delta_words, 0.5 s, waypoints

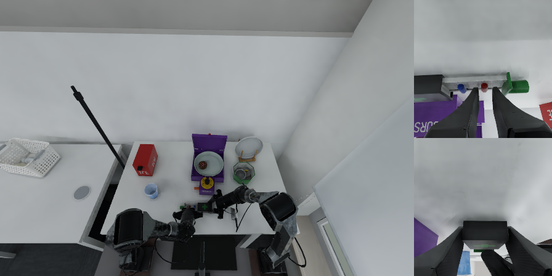R 36 914 315, -64 77 0, 0 1 -100, 46. L -79 908 306, -2 74 67, -100 -1 -2, 14. Camera 934, 1 75 66, 100 -2 0

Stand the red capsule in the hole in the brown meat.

R right 0 close 4 L down 6 away 3 tipnear 1 close 1
